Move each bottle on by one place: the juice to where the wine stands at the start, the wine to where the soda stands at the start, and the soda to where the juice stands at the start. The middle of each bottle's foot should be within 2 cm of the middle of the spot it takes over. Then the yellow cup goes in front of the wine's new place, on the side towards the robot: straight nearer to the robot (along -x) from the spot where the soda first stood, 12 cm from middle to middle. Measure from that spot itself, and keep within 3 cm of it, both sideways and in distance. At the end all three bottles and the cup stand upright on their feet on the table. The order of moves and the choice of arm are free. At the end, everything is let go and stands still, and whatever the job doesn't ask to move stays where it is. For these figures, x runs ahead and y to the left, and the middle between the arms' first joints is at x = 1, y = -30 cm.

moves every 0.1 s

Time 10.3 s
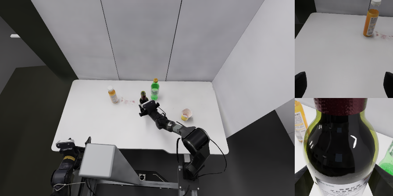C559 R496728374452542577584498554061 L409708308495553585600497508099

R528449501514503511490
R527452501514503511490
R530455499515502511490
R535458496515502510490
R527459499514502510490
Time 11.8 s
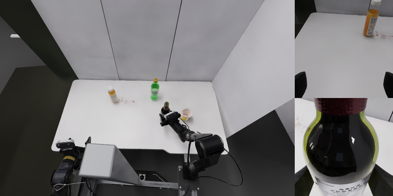C559 R529738362456540580588500548061 L409708308495553585600497508099

R498491508512500507490
R498482509512500507490
R499479509511501506490
R500484507508501504490
R500487505506501504490
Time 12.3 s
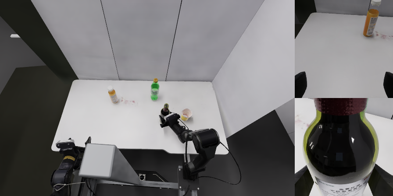C559 R528742361455539580587500549061 L409708308495553585600497508099

R500490504505501503490
R501492503504501503490
R501495502503501503490
R501497501502501502490
R502500500
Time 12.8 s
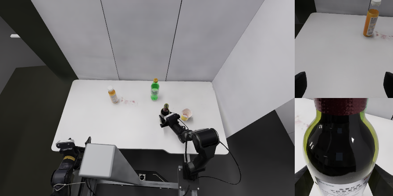C559 R528742361455538580587500549061 L409708308495553585600497508099

R502500500
hold
R502500500
R502500500
R502499500
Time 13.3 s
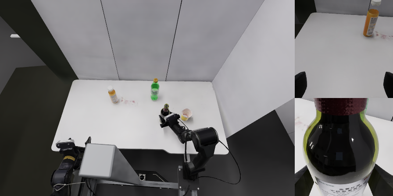C559 R528742362454537581587500550061 L409708308495553585600497508099

R502499500
R502500500
R502500500
R502499500
R502499500
R502500500
R502500500
R502499500
hold
R502500500 L502502510500501500500
R502500500 L503504520500503501500
L507509535501505501500
R502499500 L509511545501506501500
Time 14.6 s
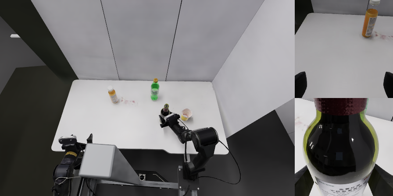C559 R528742361454537581587500550061 L410709313496553584600498506099

R502500500 L512514556502507501500
L514515562503508501500
L516517566504509501500
L517517566506509501500
L518517566507509500500
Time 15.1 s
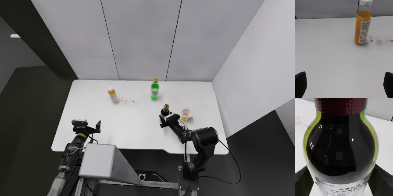C559 R528742361454537581587500549061 L415718338504554584600501495099

L519517566507508499500
L520518565508507498500
L521519565509506498500
L521517564511505498500
L520518562512505499500
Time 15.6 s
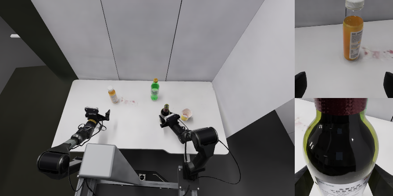C559 R528742361454536581587500549061 L424730363513550586599500485099

L517514554512503499500
L515512546511502499500
L512508535509501499500
L509505527507501498500
L505501516505500499500
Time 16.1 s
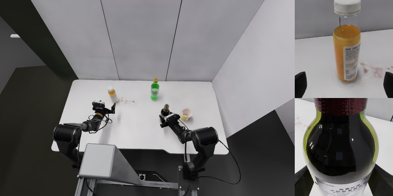C559 R529742361454536581587500549061 L430738381517540590598500481099

L503498508504500499500
L502497504
L501497503
L501497503
L501497503
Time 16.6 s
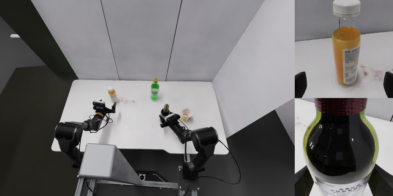C559 R529742361454536581587500549061 L431738382518538591598500481099

L501497502
L501497502
L501498502
L501497502
L501497502
L501497502
L501498502
L501498502
L501498502
L501498502
L501498502
L503503514
L505508525
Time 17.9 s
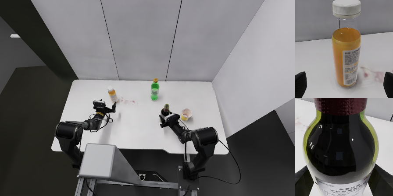C559 R529742361454536581587500549061 L431738383518538591598500481099

L507510532
L507510531
L505508527
L504507522
L502506515
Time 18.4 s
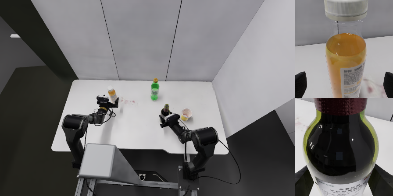C559 R529742361454536581587500549061 L434742395518536591598500481099

L502506512
L502506511
L502505510
L502504509
L502504509
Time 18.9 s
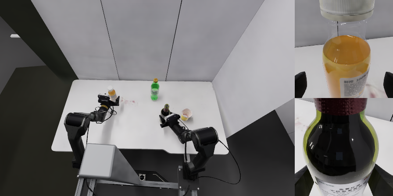C559 R529742361454536581587500549061 L435744399518536591598500481099

L502504509
L502505508
L501504505499500500491
L501502503499500500491
L500501502499500500482
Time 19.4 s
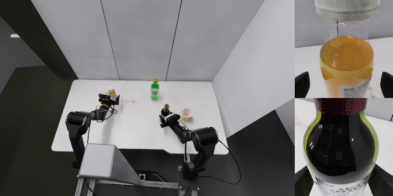C559 R529742361454536581587500549061 L435745401518537591598500481088

L500501501499500500482
L500501501499500500482
L500501501500500500482
L500500501500500500482
L500500501500500500482
